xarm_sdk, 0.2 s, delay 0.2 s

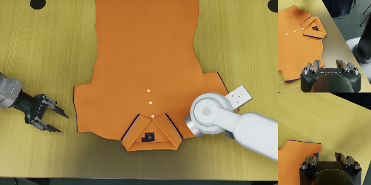R 480 -310 120, 24 -42 -87, -86 -51 1, 45. L 452 201 112, -20 -61 -77, -95 30 1, 46. Camera 155 -30 1142, 36 0 -93, 1 -100 0
right.set_servo_cartesian([480.5, -310.4, 119.7, 179.5, -29.1, -58.9])
right.set_gripper_position(379)
left.set_servo_cartesian([451.7, 201.1, 111.6, 179.3, -39.7, -107.0])
left.set_gripper_position(387)

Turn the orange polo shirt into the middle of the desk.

right.set_servo_cartesian([481.8, -309.3, 123.7, 180.0, -28.9, -58.8])
right.set_gripper_position(381)
left.set_servo_cartesian([451.3, 202.4, 114.9, 179.4, -40.0, -107.0])
left.set_gripper_position(385)
